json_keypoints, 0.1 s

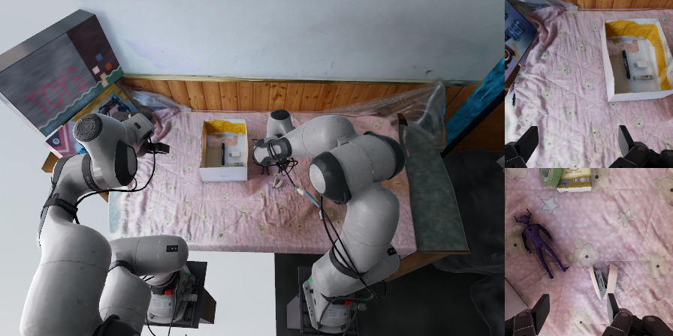R 496 -87 105, -1 -1 -100, -48 -88 1, 67. L 351 356 398, 47 -3 -88, 0 -100 4, 89. Camera -194 -16 1157, 55 2 -84, 5 -100 1
{"right": {"points": [497.6, -86.3, 225.4, 517.2, -49.2, 104.9, 475.6, -125.2, 105.8]}, "left": {"points": [294.3, 359.9, 503.7, 351.1, 301.6, 400.0, 350.8, 410.7, 396.0]}}

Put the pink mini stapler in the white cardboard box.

{"right": {"points": [491.5, -97.5, 218.6, 510.4, -58.1, 98.6, 472.4, -136.7, 98.6]}}
